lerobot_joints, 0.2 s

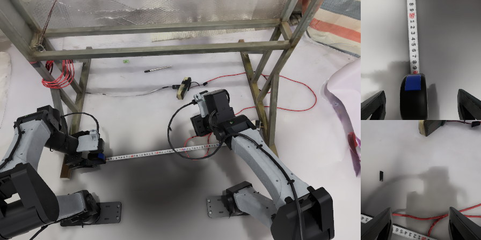R joints 19 63 45 -34 -2 -3, 280 -147 136, 55 23 -80, 38 -92 0, 59. L joints 18 78 50 -71 24 107, 185 240 85, -1 -43 -90, -100 -5 4, 74. Camera -86 -48 826, 47 -3 -88, -6 -100 0
{"right_j1.pos": 19.2, "right_j2.pos": 63.4, "right_j3.pos": 44.6, "right_j4.pos": -34.3, "right_j5.pos": -1.8, "right_j6.pos": -2.5, "right_grip.pos": 60, "left_j1.pos": 18.2, "left_j2.pos": 77.9, "left_j3.pos": 49.6, "left_j4.pos": -70.8, "left_j5.pos": 23.8, "left_j6.pos": 106.7, "left_grip.pos": 75}

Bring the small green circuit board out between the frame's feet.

{"right_j1.pos": 19.2, "right_j2.pos": 63.4, "right_j3.pos": 44.6, "right_j4.pos": -34.3, "right_j5.pos": -1.8, "right_j6.pos": -2.5, "right_grip.pos": 61, "left_j1.pos": 17.3, "left_j2.pos": 78.9, "left_j3.pos": 50.1, "left_j4.pos": -65.6, "left_j5.pos": 26.4, "left_j6.pos": 98.5, "left_grip.pos": 76}
